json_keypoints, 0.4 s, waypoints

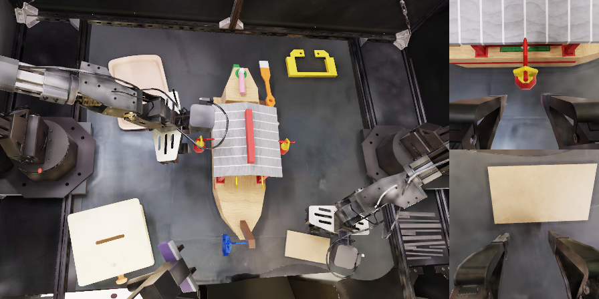R -198 -206 28, -20 4 -98, 21 98 -1, 45. L 9 143 126, 0 -53 -85, -100 2 -1, 37. Camera -255 197 861, 31 -18 -93, -4 -98 18
{"right": {"points": [-173.8, -210.5, 145.8, -204.4, -238.1, 28.4, -190.7, -174.2, 28.0]}, "left": {"points": [8.9, 206.5, 227.4, -20.1, 143.7, 125.3, 37.4, 142.5, 125.8]}}

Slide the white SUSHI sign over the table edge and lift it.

{"right": {"points": [-168.3, -205.5, 129.3, -200.3, -233.3, 12.3, -185.9, -168.6, 11.8]}, "left": {"points": [8.8, 206.1, 227.7, -20.5, 143.2, 125.6, 37.6, 142.0, 126.2]}}
